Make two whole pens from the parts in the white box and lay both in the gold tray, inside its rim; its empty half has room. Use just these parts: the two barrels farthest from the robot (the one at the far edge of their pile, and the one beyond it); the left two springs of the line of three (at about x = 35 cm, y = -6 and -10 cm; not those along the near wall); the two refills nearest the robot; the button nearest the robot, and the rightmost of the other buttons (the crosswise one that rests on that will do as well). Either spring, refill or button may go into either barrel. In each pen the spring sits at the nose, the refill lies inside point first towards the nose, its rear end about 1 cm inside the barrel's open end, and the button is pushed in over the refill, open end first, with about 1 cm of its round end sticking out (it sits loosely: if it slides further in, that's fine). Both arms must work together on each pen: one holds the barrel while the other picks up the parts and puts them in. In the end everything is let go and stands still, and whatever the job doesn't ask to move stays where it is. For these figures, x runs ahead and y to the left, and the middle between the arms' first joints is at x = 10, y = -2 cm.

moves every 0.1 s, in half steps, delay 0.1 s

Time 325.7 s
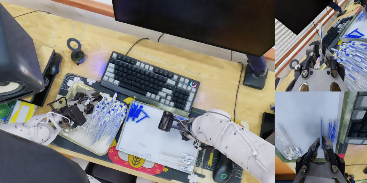C575 R542740277477597509536500593007e571612231 L464715309585497553543563435008e349671251

R551500483495502487500 L500496500523500539492
R543500484496500489500 L499494498523500539492
R526500490497500492500 L499494498523500539492
R516502496 L501496497522500537492
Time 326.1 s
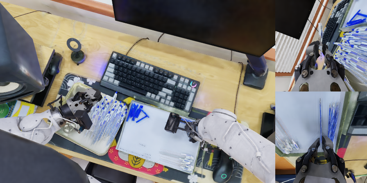C575 R549740275483598506536500593007e571611230 L464715309583512554521583448008e346666254

R508504499 L502496499522500537492
R504504499 L502496499512502521492
L502492499504502505492
R500502500500500500493
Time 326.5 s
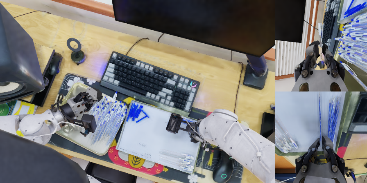C575 R551740275485599506536500593007e571611230 L464714309580522556504591458008e345663256

R500502500500500500493
hold
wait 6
R496460501
R492418501
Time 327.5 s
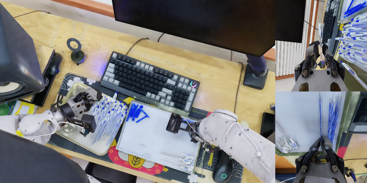C575 R551740274485599505536501593001e571610230 L464714309580522556503591459008e345663256

R457404511498504494499
R427412516495508487499
R401418519494504483499
R397422521494504483499
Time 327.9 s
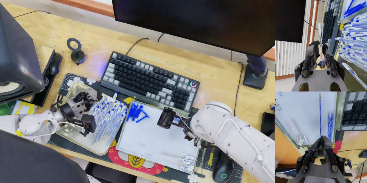C575 R541723276491600503542501591001e566598230 L464714309580522556503591459008e345663256

R392424520494506483499
R394424519493506481499
R392426520493504481499
R392428525494504483499
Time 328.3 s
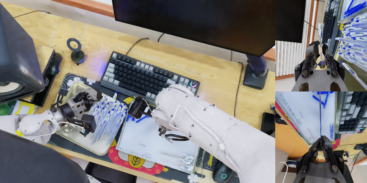C575 R520708279504600496548501588001e551589238 L464714309580522556503591459008e345663256

R408458529497502491499
R425488534
R456504520
R476504509
